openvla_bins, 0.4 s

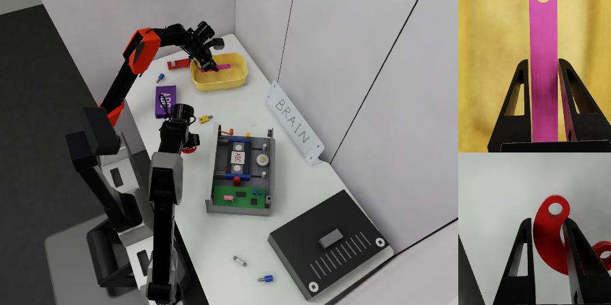R -175 -27 1252, -19 11 98, 97 -13 20, 21. L -64 -365 1455, 55 31 78, 23 84 -50, 21. Camera 1157, 0 -51 -86

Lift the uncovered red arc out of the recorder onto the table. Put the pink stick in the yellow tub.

123 136 152 127 114 115 0 130 125 155 130 131 130 0
